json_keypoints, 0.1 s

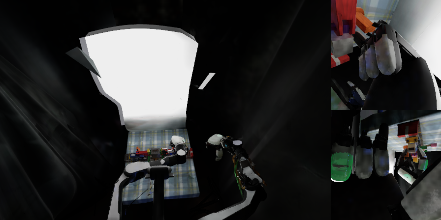R 468 -359 83, -38 57 -73, -91 -37 18, 91, tips 47 137 67, 57 19 76, 27 85 -6, 44 78 -15, 57 75 -29. L 497 -116 71, 0 -35 -94, 100 2 0, 40, tips 37 -105 73, 41 -43 80, 19 -77 4, 34 -75 -9, 48 -74 -22. Camera -47 -45 1183, 64 0 -77, -3 -100 -3
{"right": {"points": [513.3, -426.8, 171.0, 518.4, -338.0, 73.3, 417.8, -379.0, 93.2], "thumb": [47.0, 137.4, 67.3], "index": [57.1, 19.3, 76.0], "middle": [27.3, 84.9, -5.9], "ring": [44.1, 78.3, -15.1], "little": [57.3, 75.4, -29.1]}, "left": {"points": [497.1, -74.8, 183.8, 527.3, -115.8, 71.0, 467.3, -116.8, 71.3], "thumb": [37.0, -105.5, 73.4], "index": [41.4, -42.8, 79.8], "middle": [19.3, -76.6, 3.8], "ring": [34.3, -75.4, -8.6], "little": [48.1, -74.3, -22.3]}}

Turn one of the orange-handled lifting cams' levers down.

{"right": {"points": [513.4, -426.9, 170.9, 520.4, -337.3, 72.8, 415.9, -380.1, 93.5], "thumb": [47.1, 136.6, 67.5], "index": [57.1, 19.4, 76.0], "middle": [27.3, 84.9, -6.0]}, "left": {"points": [496.5, -72.9, 211.8, 529.4, -113.7, 98.9, 463.1, -114.9, 99.5], "thumb": [37.0, -104.8, 73.3], "index": [41.5, -43.4, 79.6]}}
